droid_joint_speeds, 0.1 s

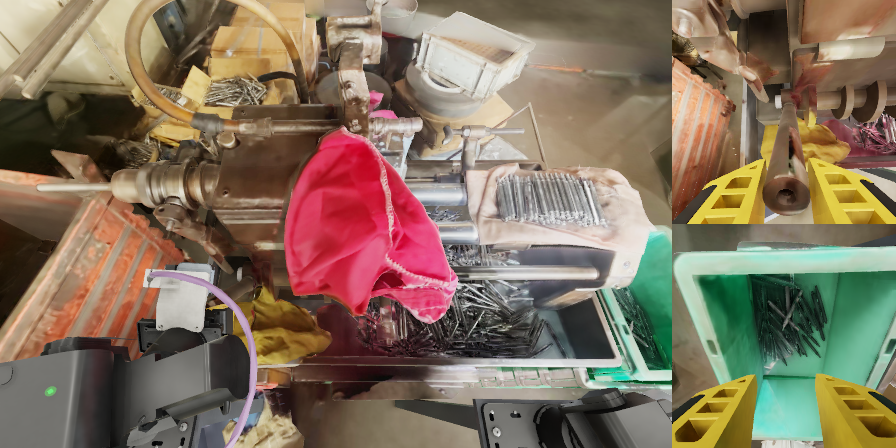R joints -72 154 114 -48 -3 107, 163 -776 -116, 6 -2 -100, -2 100 -2, 40. L joints -73 54 28 -51 -40 -65, 149 191 82, 67 3 -74, -2 -100 -6, 26. Camera 48 1 539, 48 1 -88, 1 -100 -1

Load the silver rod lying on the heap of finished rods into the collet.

[0.05, 0.07, 0.12, -0.04, 0.00, 0.05, 0.57, 0.00, 0.00, 0.00, 0.00, 0.00, 0.00, 1.00]
